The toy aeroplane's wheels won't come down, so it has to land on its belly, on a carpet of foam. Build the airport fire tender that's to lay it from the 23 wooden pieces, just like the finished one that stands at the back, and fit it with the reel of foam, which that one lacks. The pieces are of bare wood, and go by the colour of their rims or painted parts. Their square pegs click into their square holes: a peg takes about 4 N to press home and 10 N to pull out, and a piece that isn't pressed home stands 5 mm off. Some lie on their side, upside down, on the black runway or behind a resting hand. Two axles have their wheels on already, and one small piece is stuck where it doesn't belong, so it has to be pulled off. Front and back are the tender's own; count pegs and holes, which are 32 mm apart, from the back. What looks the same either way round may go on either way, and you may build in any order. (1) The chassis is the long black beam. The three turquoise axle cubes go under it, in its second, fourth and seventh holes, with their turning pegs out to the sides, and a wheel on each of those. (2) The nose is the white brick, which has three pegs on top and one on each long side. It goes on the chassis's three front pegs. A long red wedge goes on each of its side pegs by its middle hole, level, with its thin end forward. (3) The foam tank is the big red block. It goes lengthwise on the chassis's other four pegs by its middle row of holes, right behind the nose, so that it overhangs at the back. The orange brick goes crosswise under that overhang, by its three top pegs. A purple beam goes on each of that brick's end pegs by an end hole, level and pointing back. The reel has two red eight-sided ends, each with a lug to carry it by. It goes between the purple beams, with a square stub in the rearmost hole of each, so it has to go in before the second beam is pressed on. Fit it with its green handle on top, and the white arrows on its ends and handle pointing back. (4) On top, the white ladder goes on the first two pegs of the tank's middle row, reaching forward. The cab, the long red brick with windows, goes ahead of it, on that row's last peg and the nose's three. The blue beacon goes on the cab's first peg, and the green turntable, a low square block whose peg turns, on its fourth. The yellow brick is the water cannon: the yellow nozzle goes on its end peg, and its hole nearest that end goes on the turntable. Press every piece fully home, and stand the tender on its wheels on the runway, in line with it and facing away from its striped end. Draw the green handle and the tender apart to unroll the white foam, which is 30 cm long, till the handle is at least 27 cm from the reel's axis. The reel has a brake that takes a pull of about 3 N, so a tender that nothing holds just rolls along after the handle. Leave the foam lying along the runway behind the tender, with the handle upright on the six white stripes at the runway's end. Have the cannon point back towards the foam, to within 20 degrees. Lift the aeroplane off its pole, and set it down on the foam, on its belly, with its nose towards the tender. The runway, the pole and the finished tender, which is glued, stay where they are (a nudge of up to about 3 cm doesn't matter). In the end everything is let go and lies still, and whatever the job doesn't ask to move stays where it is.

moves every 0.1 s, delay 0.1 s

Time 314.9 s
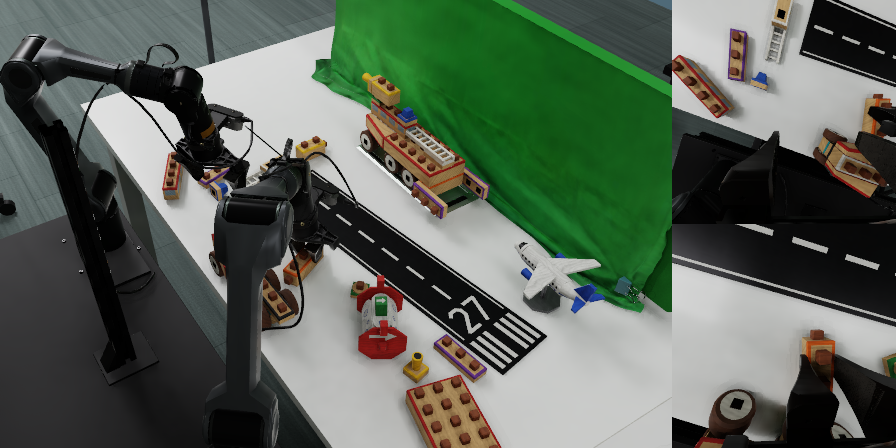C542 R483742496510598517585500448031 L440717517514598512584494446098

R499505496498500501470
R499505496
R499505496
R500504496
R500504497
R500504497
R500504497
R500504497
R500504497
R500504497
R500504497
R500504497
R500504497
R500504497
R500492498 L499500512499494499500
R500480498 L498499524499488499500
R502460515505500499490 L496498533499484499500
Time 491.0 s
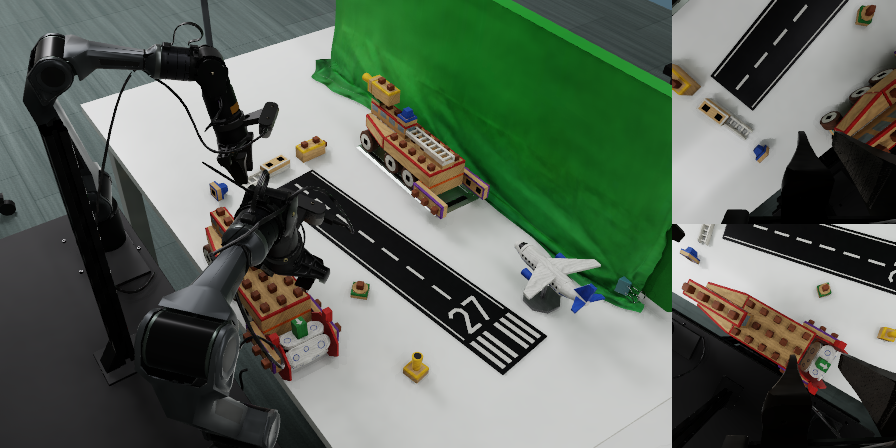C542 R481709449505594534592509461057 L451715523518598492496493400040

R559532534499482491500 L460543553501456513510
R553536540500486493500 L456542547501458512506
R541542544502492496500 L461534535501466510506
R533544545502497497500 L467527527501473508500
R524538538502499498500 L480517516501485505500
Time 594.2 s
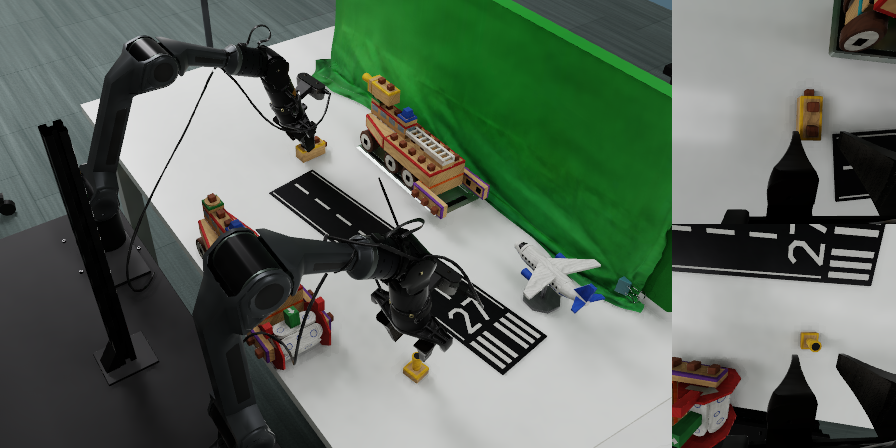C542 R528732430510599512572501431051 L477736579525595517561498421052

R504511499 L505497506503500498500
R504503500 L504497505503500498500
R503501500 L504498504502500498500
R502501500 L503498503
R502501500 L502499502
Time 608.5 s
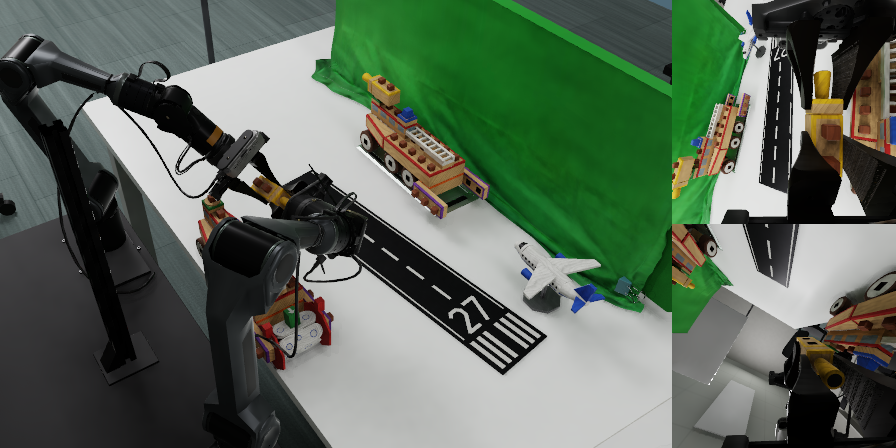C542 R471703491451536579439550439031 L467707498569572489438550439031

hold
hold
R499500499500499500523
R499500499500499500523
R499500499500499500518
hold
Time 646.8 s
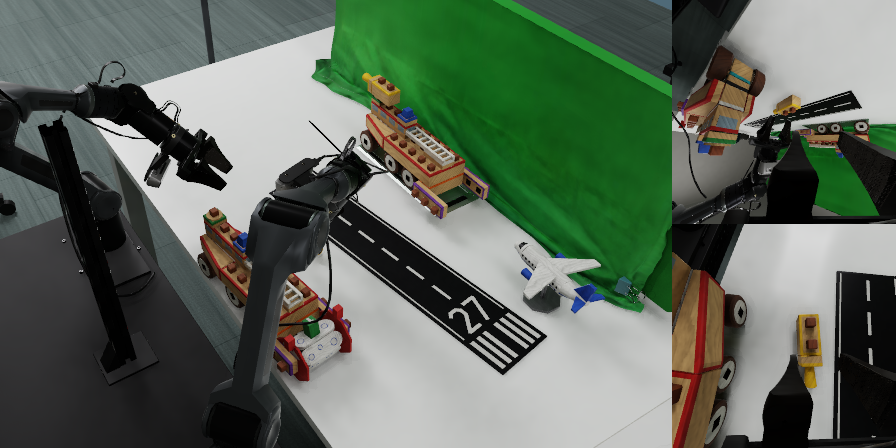C542 R480735507462587532565500576055 L442718523575566490507508599052

L499498497
L499498498
L499498498
L499499498
L499500498
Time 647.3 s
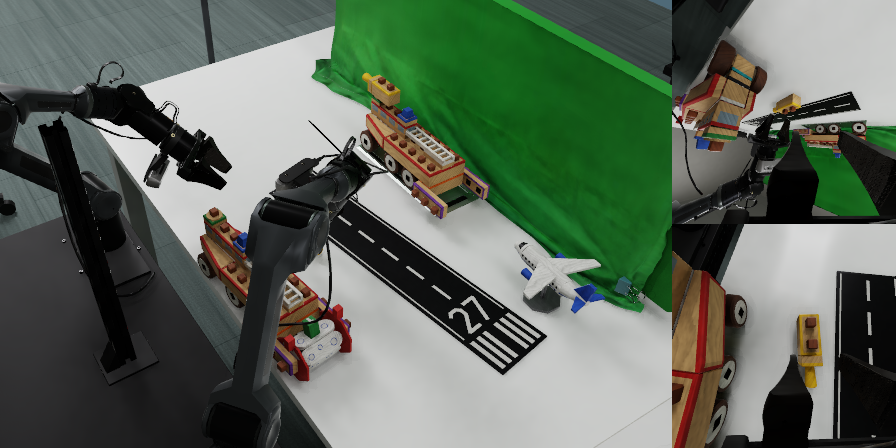C542 R480735506462587532565500576055 L442717523575565490505509599052

hold
hold
hold
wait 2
R496508503
R493514506
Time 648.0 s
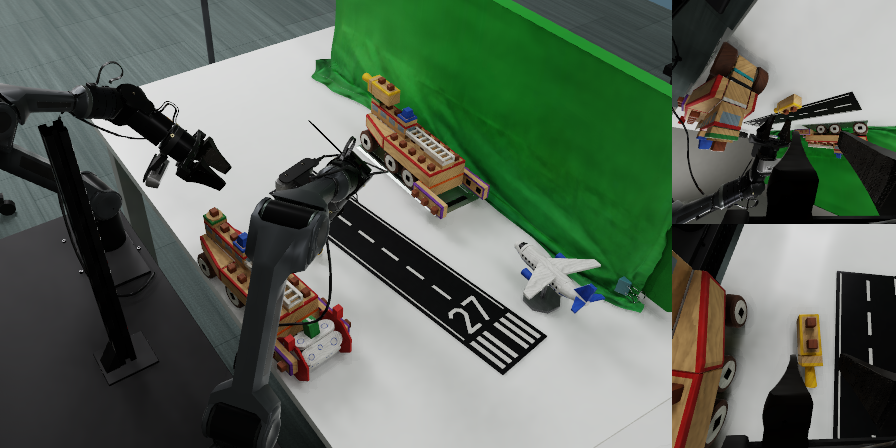C542 R480735507462587532565500576055 L442717522575565490506509599052

R492517507
R494515504
R496517503
R496516503
R497516503
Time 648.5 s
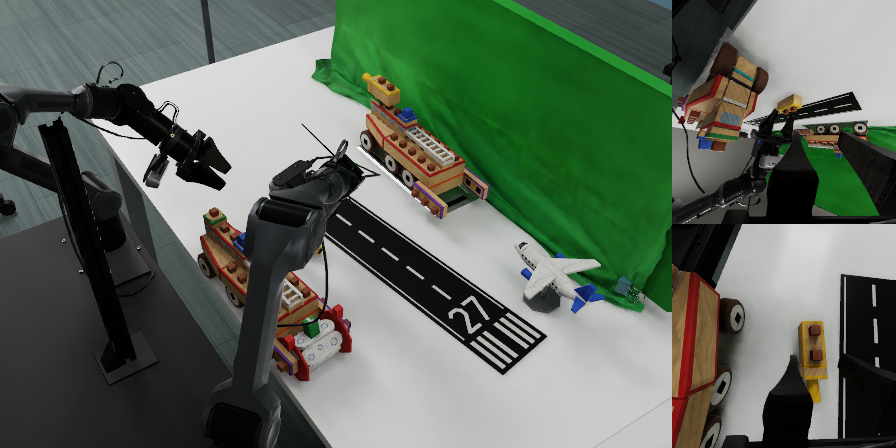C542 R477738509463587533564499577055 L442717522575565490506509599052

R496516503
R496515502
R496516502
R496515502
R498513501
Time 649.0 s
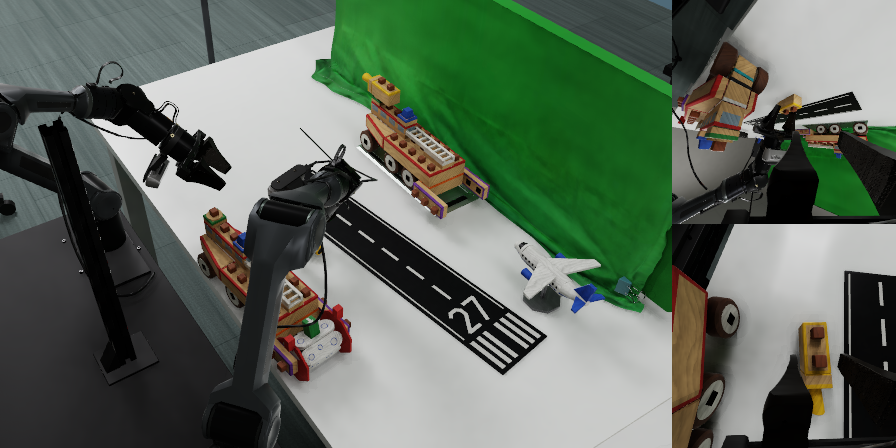C542 R476742510463587533564499576056 L442717522575565490506509599052

R499510500
R500508500499500501460
R500508500499500501460
R499508499499500501460
R499508499498500500471
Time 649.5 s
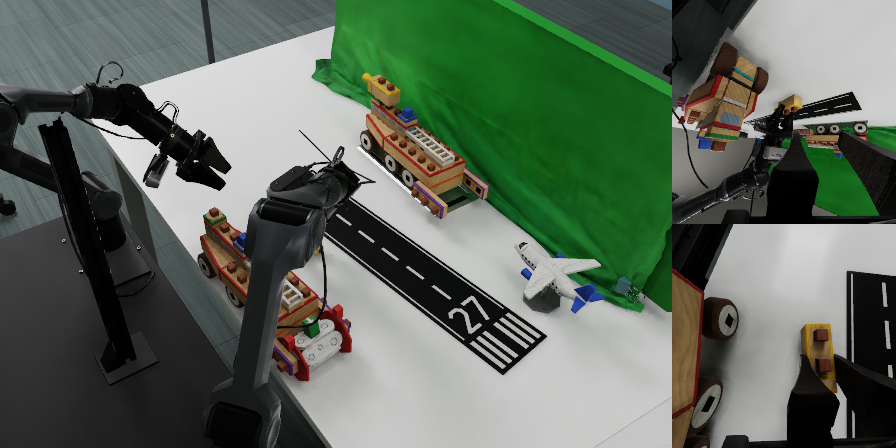C542 R476742511462586533564498577031 L442717522575565490506509599052

R500508499498500500471
R500507499498501500471
R501507499
R501506499
R501506499
R501506499
R501505499
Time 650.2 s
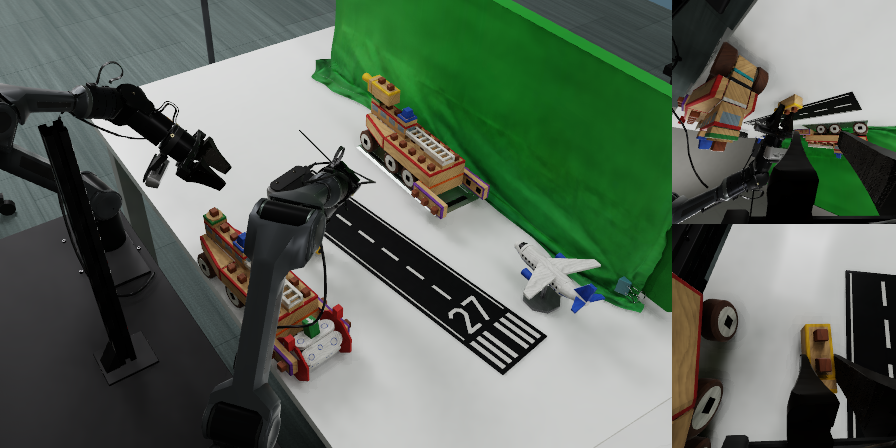C542 R476742511462586533565499576031 L442717522575565490506509599052

R501505499
R501505499
R501505499
R501505499
R501505499
R501505499
R500505499
R501505499
R500494499 L498499511500494499500
R500483499 L496498523500489499500
R487467496499501500490 L493498532500484499500
R473451494500502500490 L491497536500482499500
R460436489501503499490 L494498525500487499500
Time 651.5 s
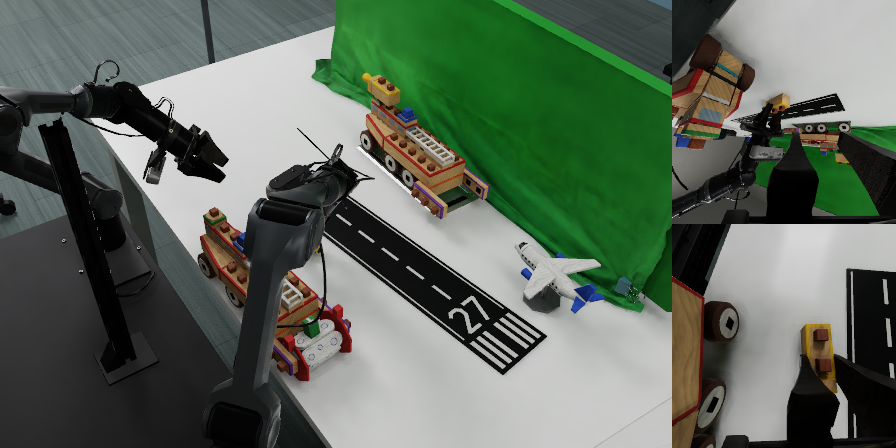C542 R474741510463588531566501575031 L440717529576565499494509599052

R452427485502504499490 L497498514500493499500
R451428479502505499490 L499498507500497499500
R453432474502506500490 L500498505
R455435469503507501490 L501498503
R457436466503507501490 L501498501
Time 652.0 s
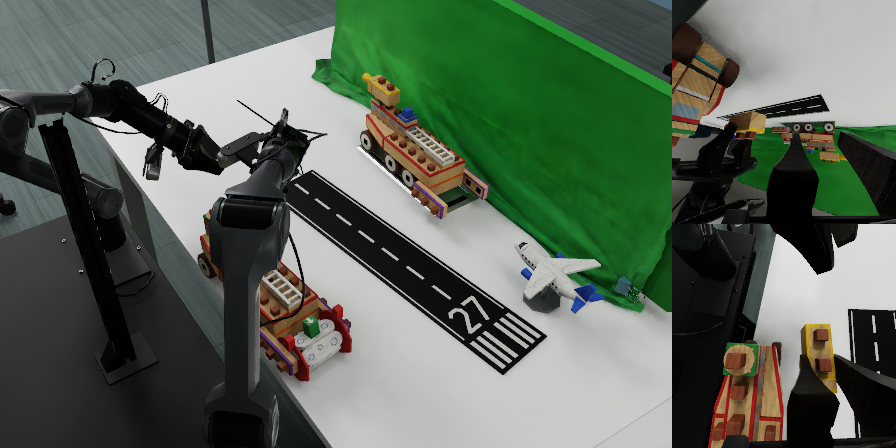C542 R453716503467588534571500570031 L439717534576565505486509599052

R464448466503507501490 L501499501
R470461468504507501490
R481478478503504501490
R490487489503502501490
R493491494
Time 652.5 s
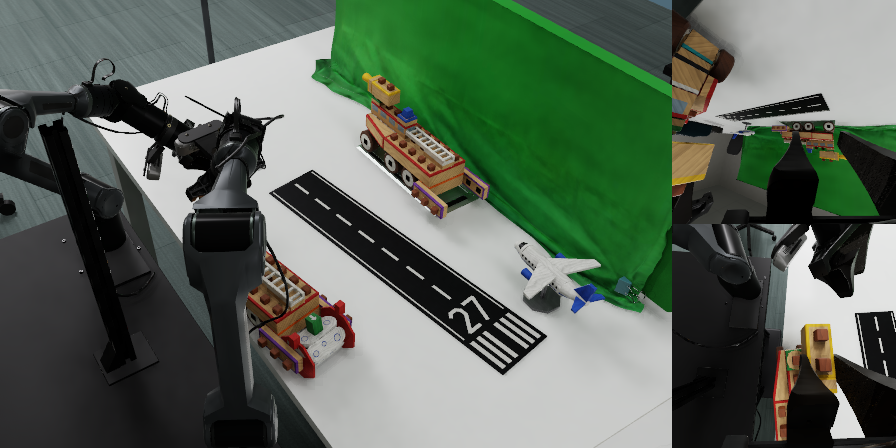C542 R442706494469588536577500564031 L439717534576564505486509599052

R493492495503499501490
R493490496503499501490
R495487496503499501490
R496486496503499501490
R496486496503499501490
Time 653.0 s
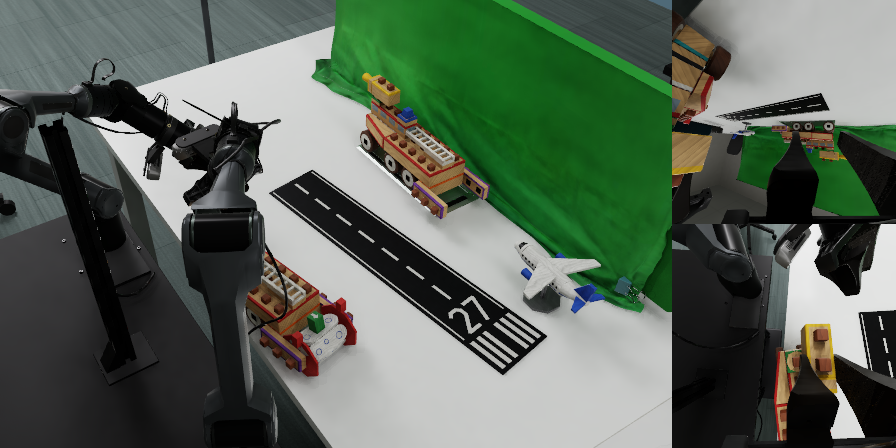C542 R441708493469588536576500564031 L439717534576564505486509599052

R496486496503499501490
R496486496503499501490
R497487497
R498490498
R498495498
R499498499
hold
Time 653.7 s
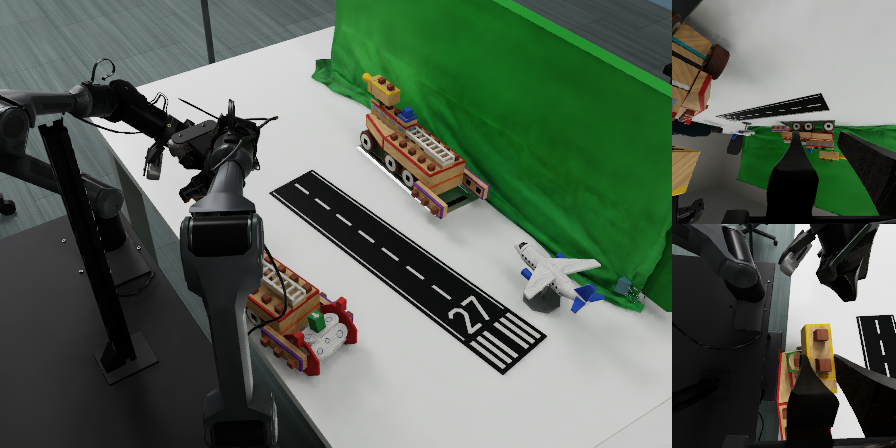C542 R440704492468587538576500565031 L439717534576564505486509599052

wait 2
R499496498
R498493495501498500490
R497490493
R496489492501498500490
R495495494
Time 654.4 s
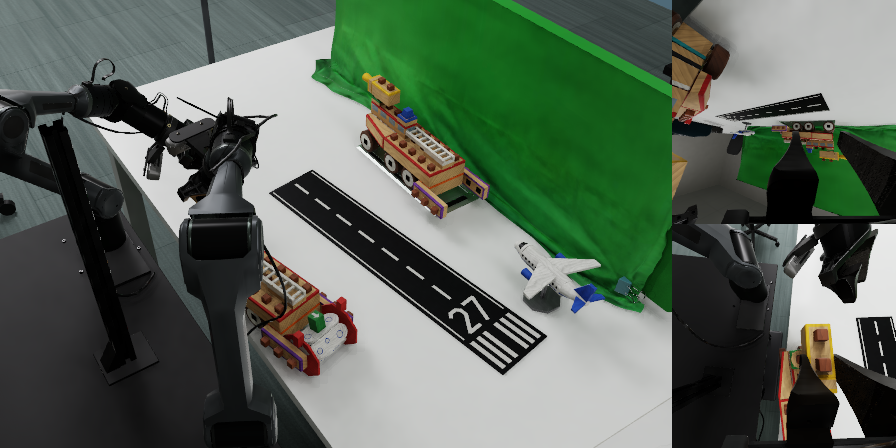C542 R439702491467586538575499567031 L439717534576564505486509599052

R495502496500498500490
R496507498
R496508499
R496506501
R498503503
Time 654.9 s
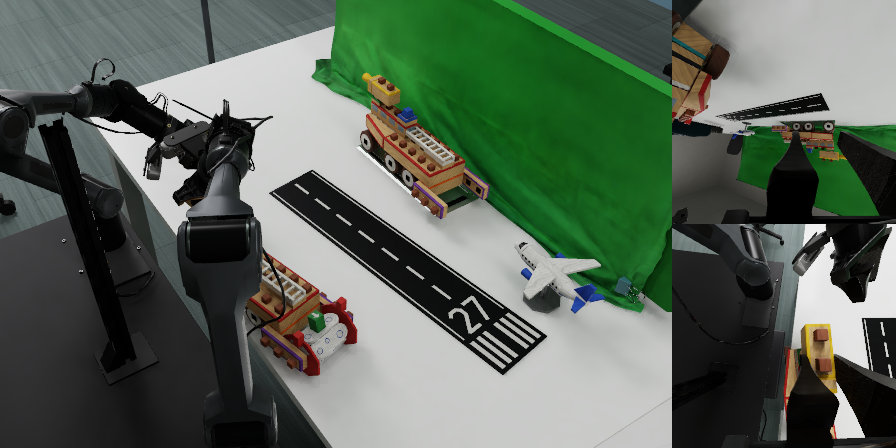C542 R437703488466587536573500568031 L439717534576564505486509599052

R499501504
R500500503
R500500503
R500500503
R500500503
R500500503
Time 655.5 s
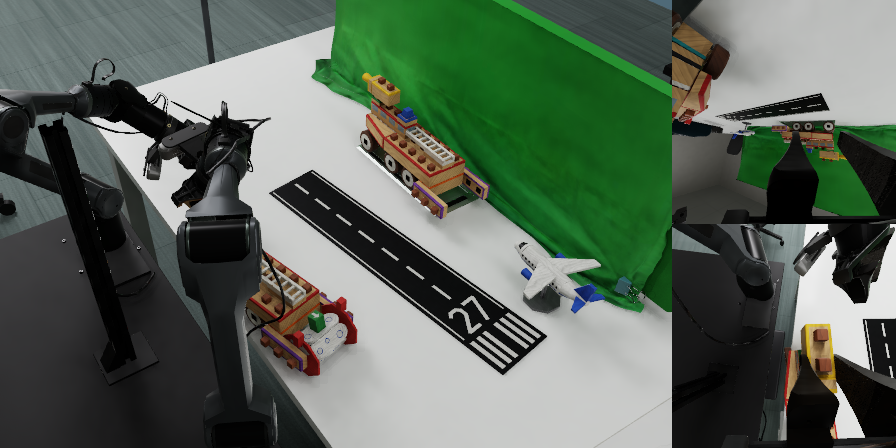C542 R437703489466587537573499568031 L439717534576564505486509599052

hold
hold
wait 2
R503499500
R506498501
R503500500499500501490
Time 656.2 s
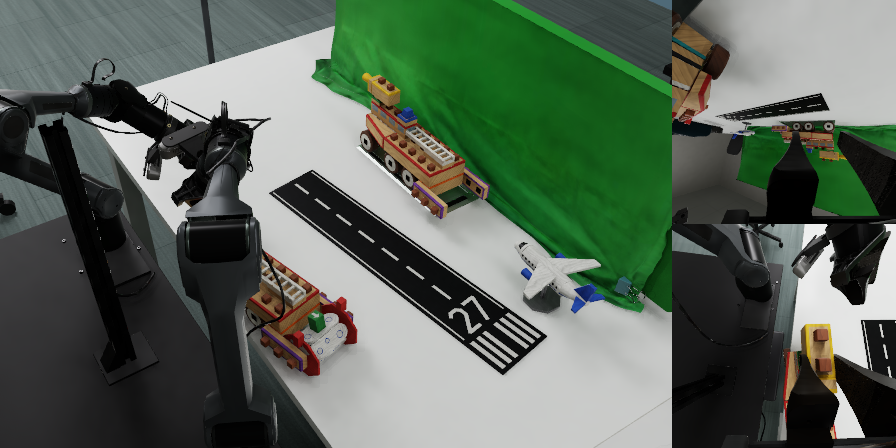C542 R437703489466586538573499568031 L439717534576564505486509599052

R500503500
R498506499498499500490
R498507499
R498509499498498500490
R499508499
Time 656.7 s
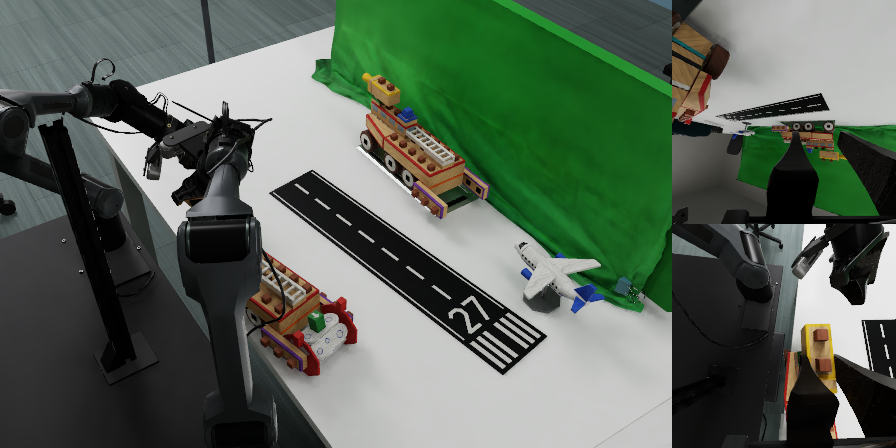C542 R437703489466586538574500568031 L439717534576564505486509599052

R499507500
R500505500
R500505500
R500505500
R500505501
R500504501
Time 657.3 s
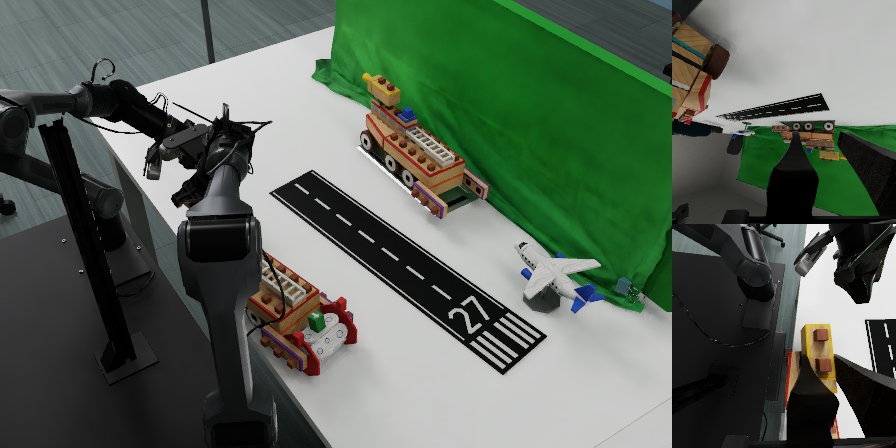C542 R437704489465586536573501569031 L439717534576564505486509599052

R500502501
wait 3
R500500500
R500501500
R500502500
R500503500
R500503500
R500503500
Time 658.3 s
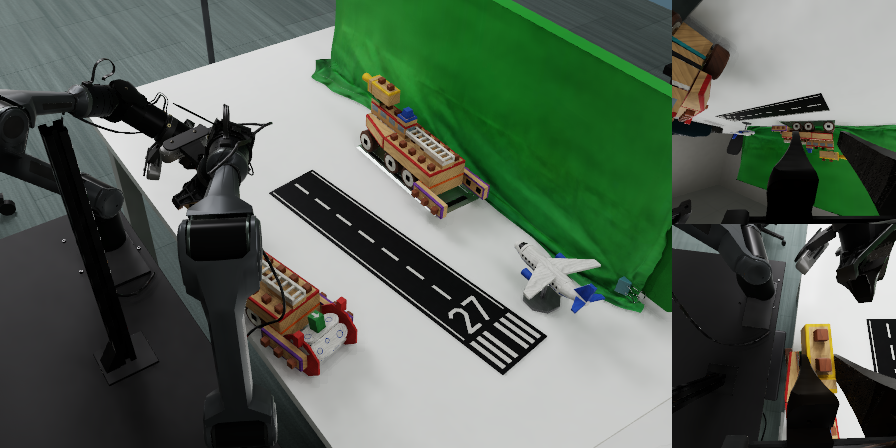C542 R437705489465587536572501569031 L439717534576564505486509599052

R500503500
R500502500
hold
hold
hold
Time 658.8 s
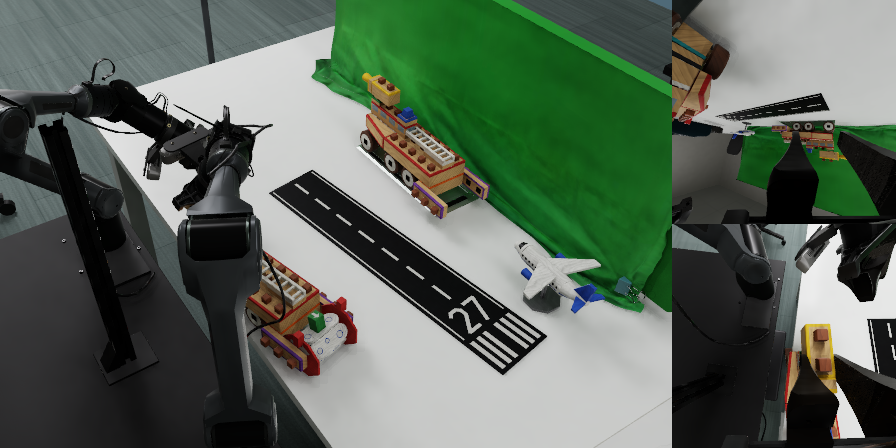C542 R437706489465587536572501569031 L439717534576564505486509599052

R500502500
R500504500
R500505500
R500506499
R500507498
R501509497
R502510495497499498490
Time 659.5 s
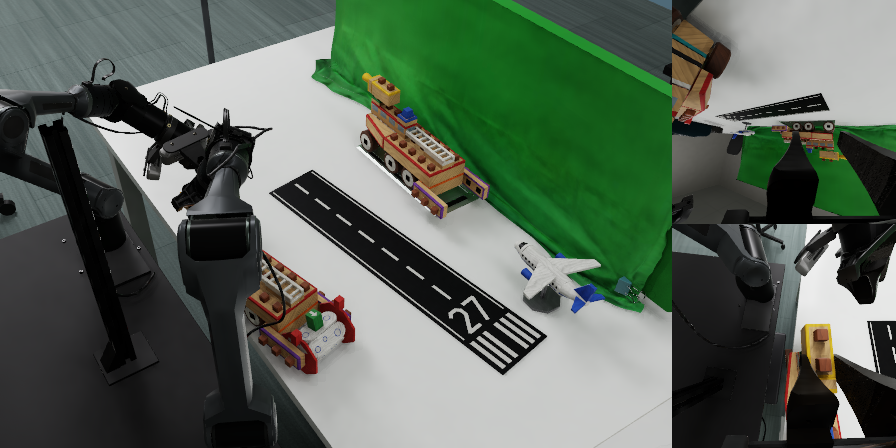C542 R436707490464585538573500569031 L439717534576564505486509599052

R502511494496499498490
R502511493496499498490
R503513493495499498490
R503515492495499498490
R503516492495499498490
R503515492495499498490
R503513492495499498490
R503513492495499498490
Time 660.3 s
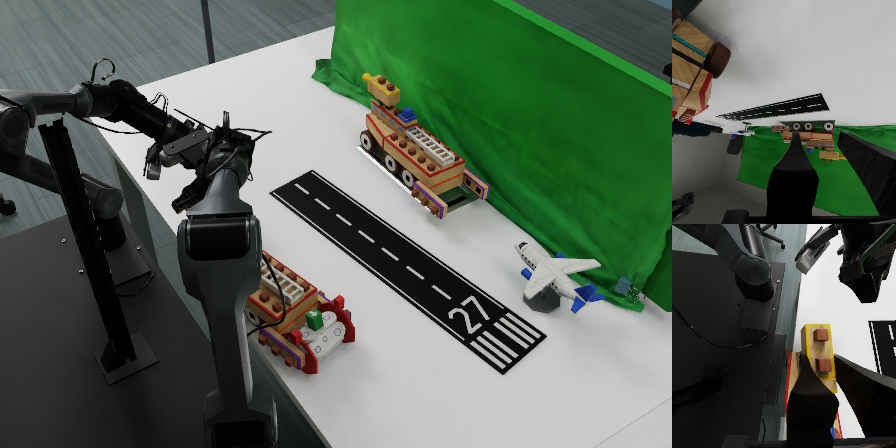C542 R436708490464585538572500569031 L439717534576564505486509599052

R503513492495499498490
R503513492495499498490
R502513493495499498490
R502512493495499499490
R502511493495499499490
R502511494495499498490
R502511494496499498490
R502511494496499499490
R502511494495499499490
R502511494496499499490
R502511494496500499490
R502511494496500499490
R502511494496500499490
R502510494496500499490
R502510495496500499490
R502510495496500499490
R502512494495500499490
R502514493495500499490
R502514493495499499490
R502513493495500499490
R502510495496500499490
R502507496497500499490
R502508496497500499490
R502509495496500499490
R502509495496500499490
R502509495496500499490
R502509495496500499490
R502509495496500499490
R502509495496500499490
R502509495496500499490
R502509495496500499490
R502509495496500499490
R502509495496500499490
R502509495496500499490
R502509495496500499490
R501503498498500499490
R500498501500500500490
R501499500
hold
R501500500499500500523
R501500500499500500523
R501499500500500500518
R501493502
R501490504503501501500
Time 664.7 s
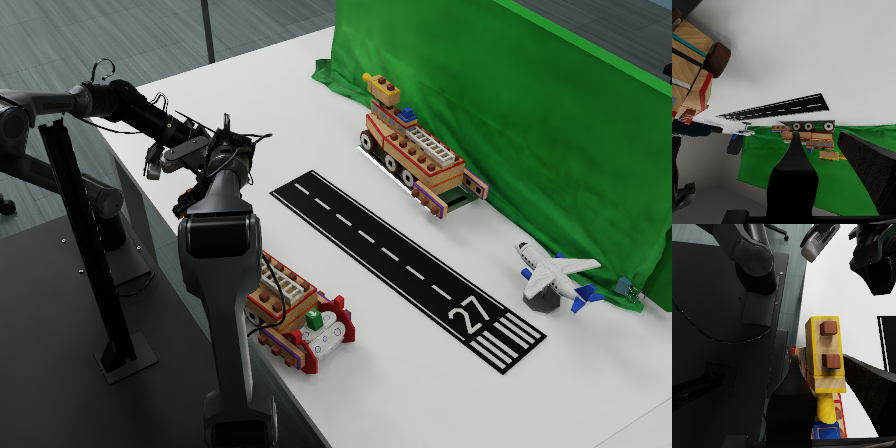C542 R436711488465587533572502570052 L439717534576564505486509599052

R500491504503501500500
R500491504503501500500
R499491504503501501500
R499492503
R499494502
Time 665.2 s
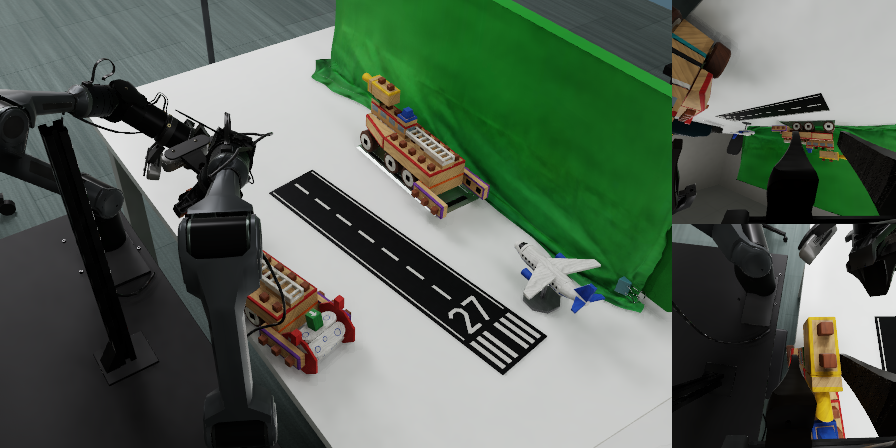C542 R436709489465587535572501569052 L439717534576564505486509599052

R499496502
R499498501
hold
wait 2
R503492496
R508483492500499499500
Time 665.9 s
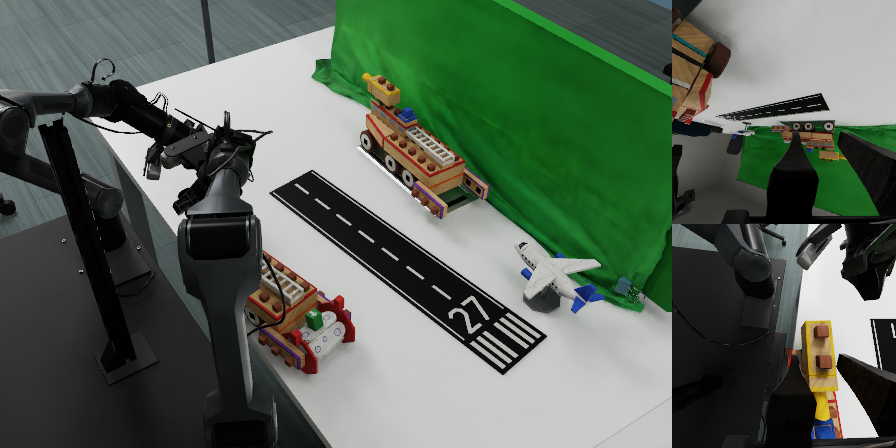C542 R436708489465586536572501569052 L439717534576564505486509599052

R518478485
R526479478499498499500
R524486479498498499500
R525498476498496501500
R528509473498495502500
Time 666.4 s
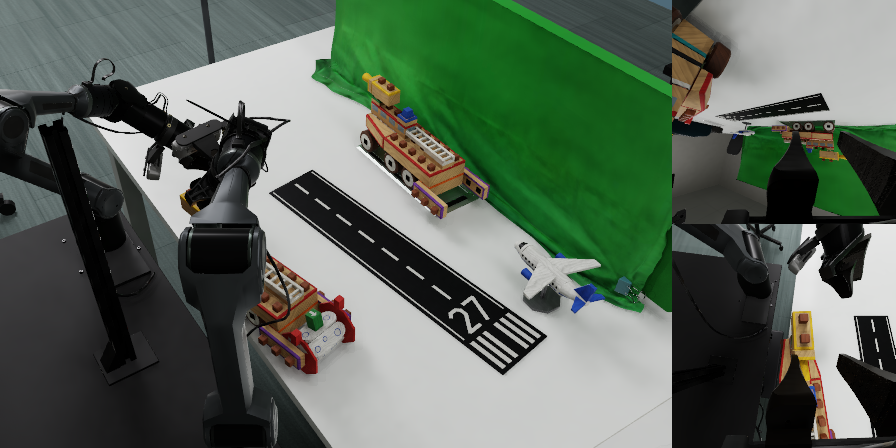C542 R445698484464585539572499569052 L439717534576564505486509599052

R532516469498494502500
R522514476498494502500
R517520478499494502521
R517527477499495503521
R519533474500495503509
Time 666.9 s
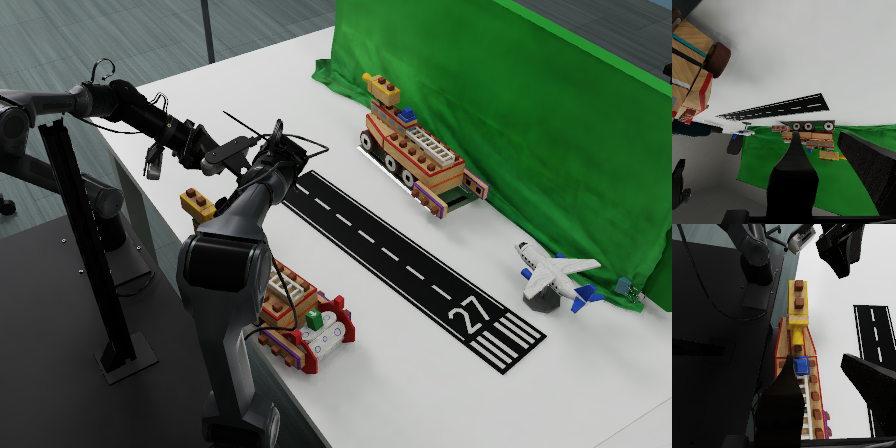C542 R456704475459583537569501573072 L439717534576564505486509599052

R518533477501497502519
R514530481502498502518
R510526484502499502508
R507521486
R505517488
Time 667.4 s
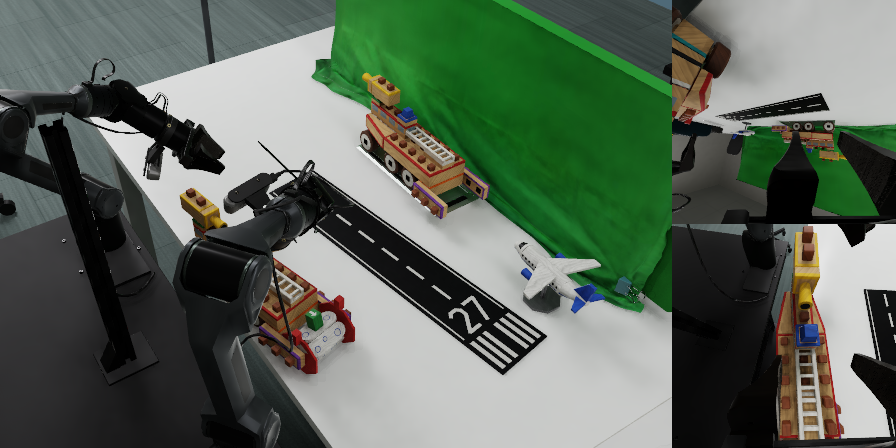C542 R462713469456581539568501574090 L439717534576564505486509599052

R504515489501499501510
R502513490500499501510
R502512491500499501505
R501511491
R501511491
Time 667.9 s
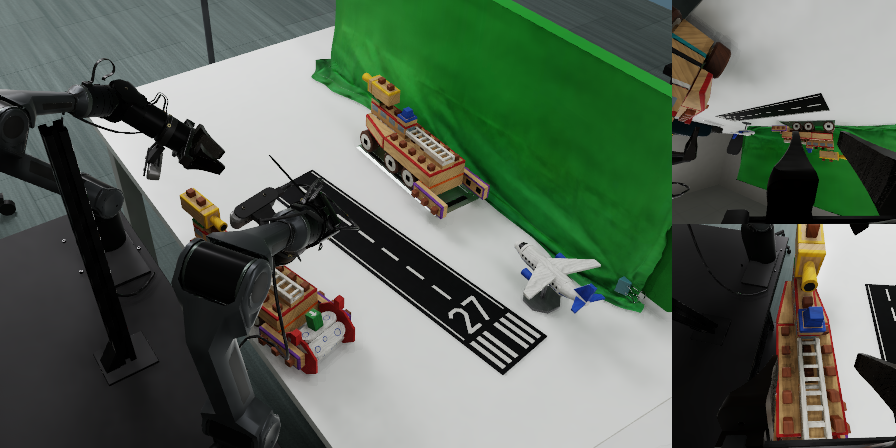C542 R464718466456580541568499574099 L439717534576564505486509599052

R501511491500500501500
R500510492
R499508493
R498505494
R498504495
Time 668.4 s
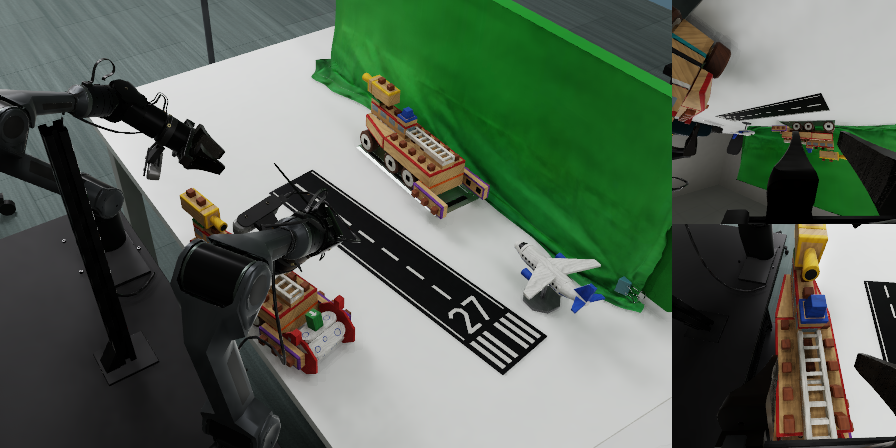C542 R465720465457579543568498573099 L439717534576564505486509599052

R497505495
R497505495
R497505495
R498504496
R499502497
R499501498
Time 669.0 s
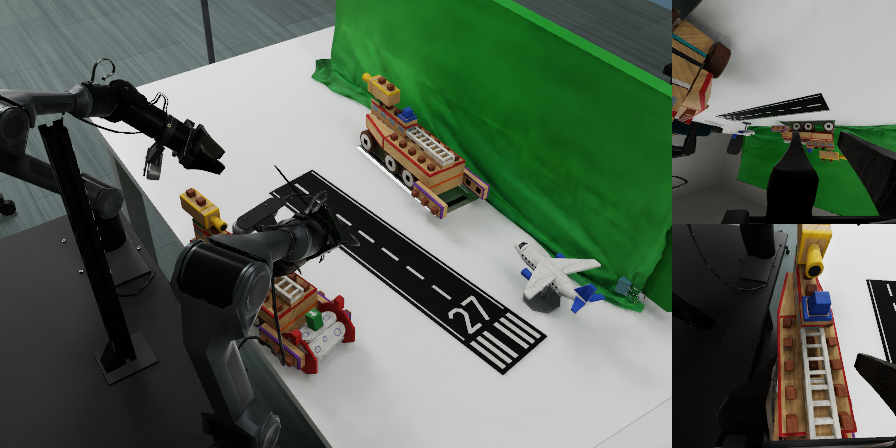C542 R465720464456579542568498573099 L439717534576564505486509599052

R498501499
R498501499
R498501499
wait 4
R498502501
R497504503
R496506504
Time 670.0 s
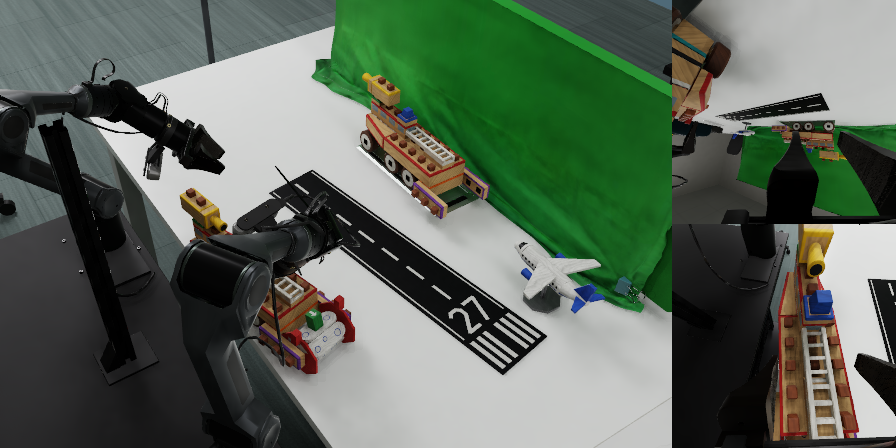C542 R465721464456579542568499573099 L439717534576564505486509599052

R497508505
R499508505
R501506505
R502504504
R503503503
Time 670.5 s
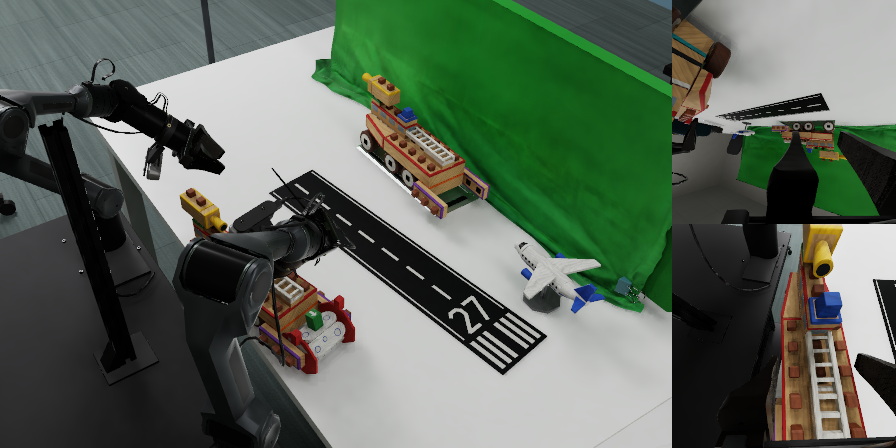C542 R463722464455579541568500574099 L439717534576564505486509599052

R503503502
R503503502
R502502502
R501501501
hold
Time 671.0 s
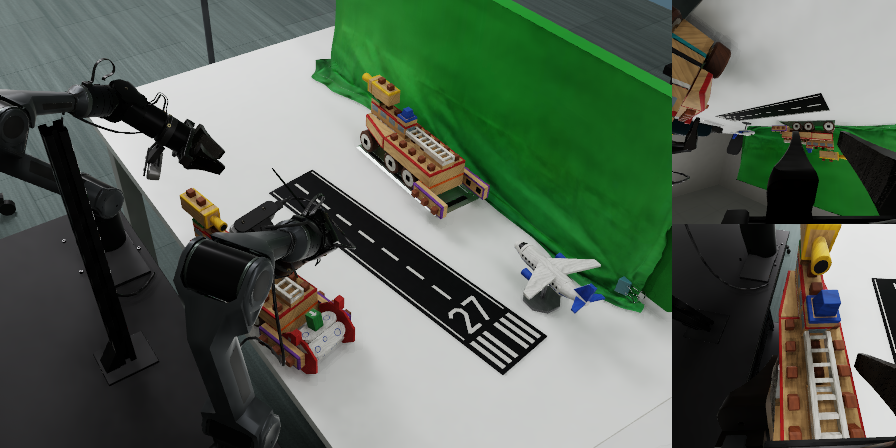C542 R463723465456579542568499573099 L439717534576564505486509599052

hold
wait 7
R497505503
R494509505
R493510506
R495508505
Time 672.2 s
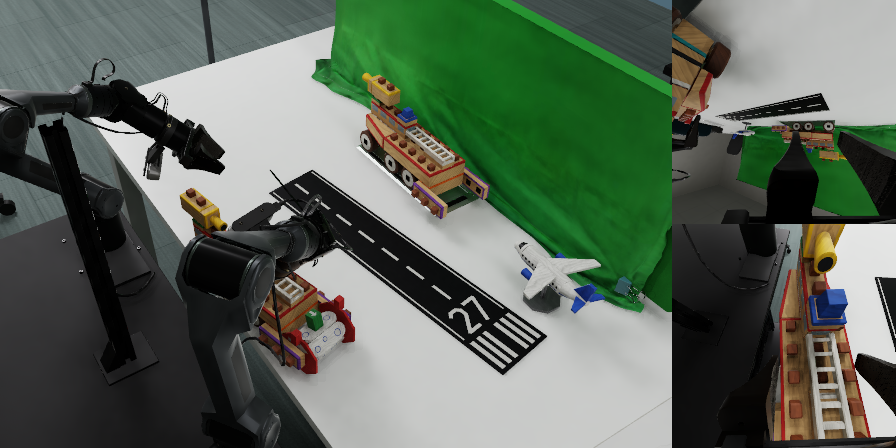C542 R462725466456580542568500573099 L439717534576564505486509599052

R496506505
R497506504
R497507504
R497507504
R497507504
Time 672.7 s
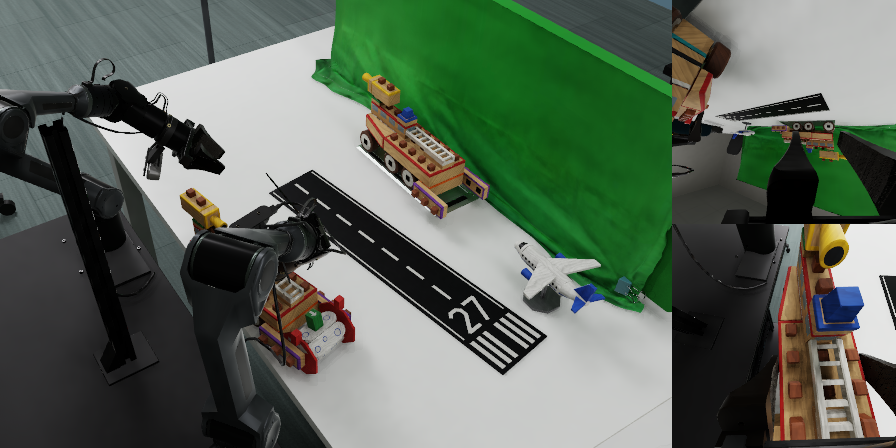C542 R460728468456580542569500573099 L439717534576564505486509599052

R498504503
R499502502
R500500501500499500460
R500500501500499500460
R500500501500499500460
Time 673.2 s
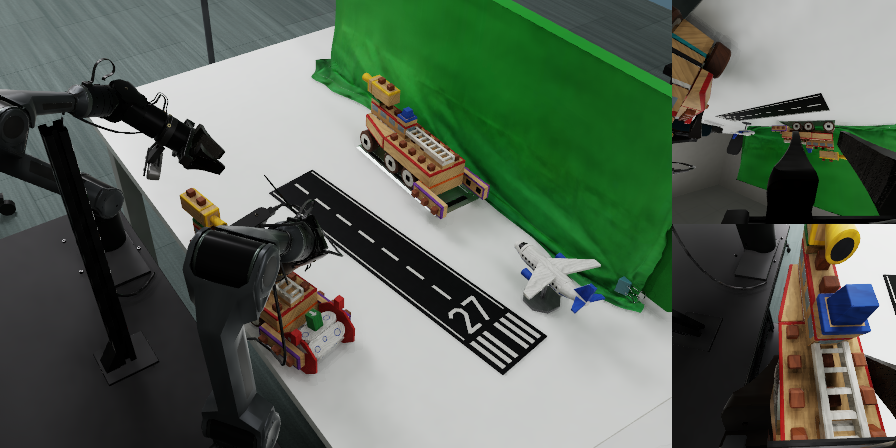C542 R460729468456580542568500573095 L439717534576564505486509599052

R500500501500499500460
R501500501500499500460
hold
hold
hold
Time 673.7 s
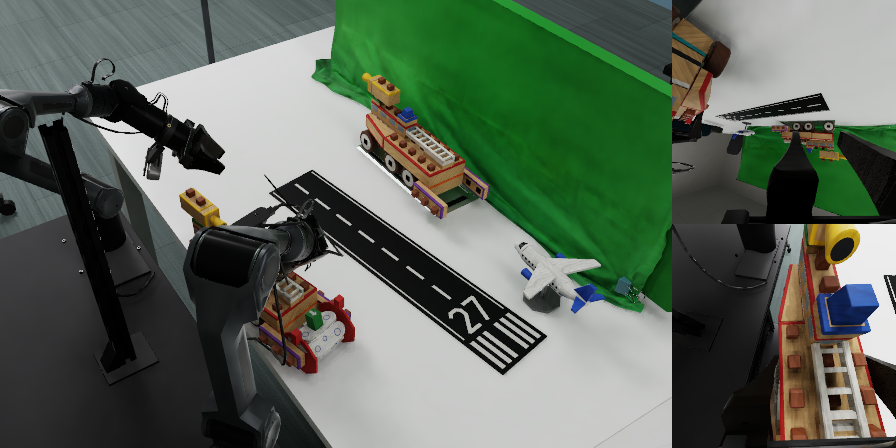C542 R459729468455579541568500573095 L439717534576564505486509599052

hold
hold
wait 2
R500488500 L497500507500496500500
R500477500 L494499514500493500500
R499467501 L488499526500487499500
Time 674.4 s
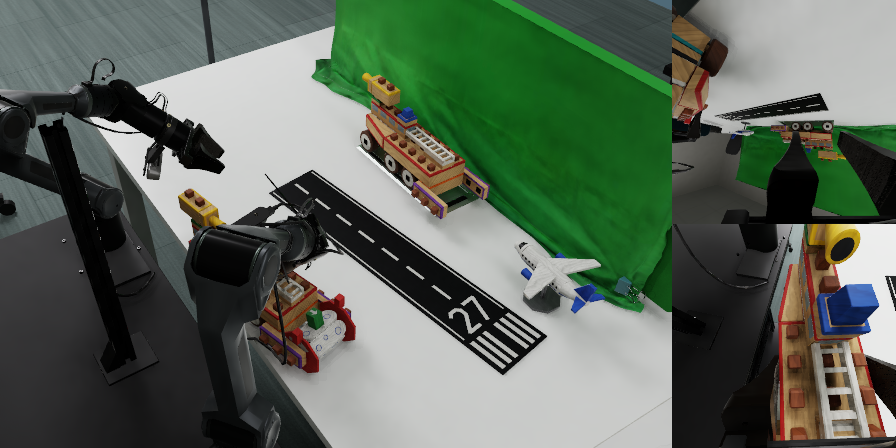C542 R460729468455580540567500574095 L438717535576564506484509598052

R498458503503501501490 L483499533500483499500
R496457505505501502490 L484499529500485499500
R499452514508501502490 L482499528500484500500
R503449523509501501490 L478499530500483500500
R504451524510501501490 L481499526500485499500
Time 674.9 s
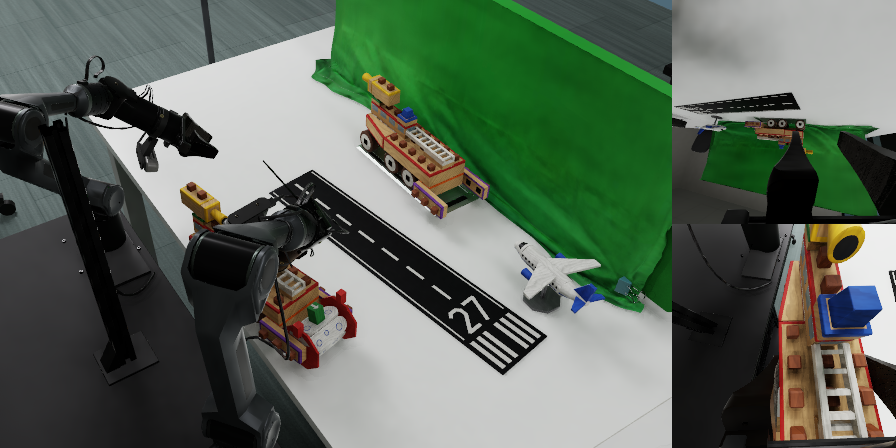C542 R461722468455582535567504574095 L431716549573564526460509591052

R508456531510502500490 L483499521500487499500
R511461537510503501490 L485499518501489500500
R510465534509503500490 L487499513500491500500
R513464537510503500490 L492499507500495500500
R514462540510503500490 L497499503
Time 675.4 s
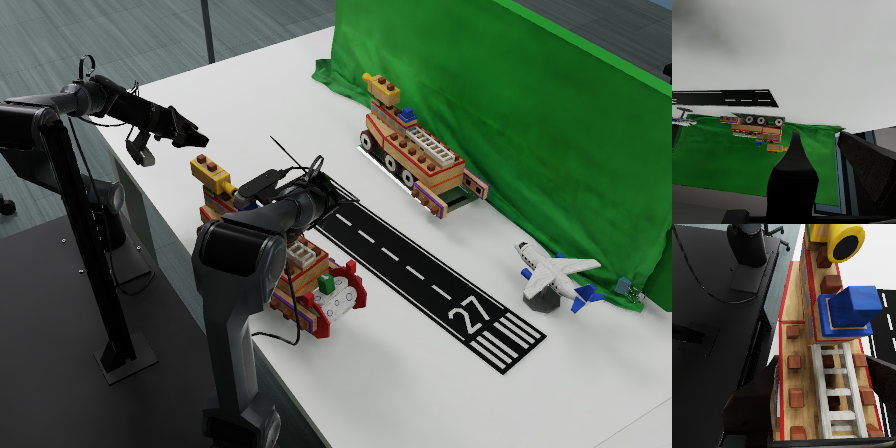C542 R465717480457582538568502573095 L425716556568563536447510584052

R512463536510502500490
R513462538511503500490
R514461540512503499490
R512461536511502499490
R514460538512503499490
